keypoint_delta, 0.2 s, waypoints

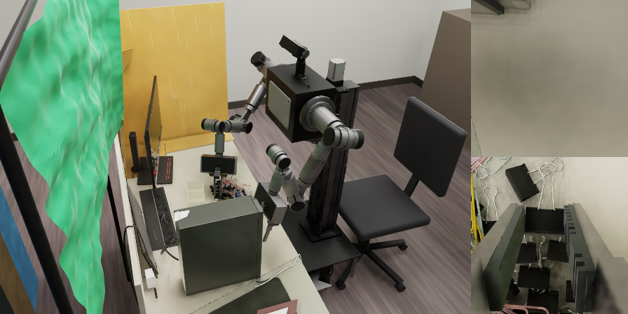R -81 1225 1500, -5 94 -34, -99 0 13, 19. L 94 1145 1176, -24 96 -10, -36 1 93, 92. Camera 1274, 0 56 83, 100 0 0

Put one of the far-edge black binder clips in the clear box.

R493474494481500497497501507 L500500500500500500500500500
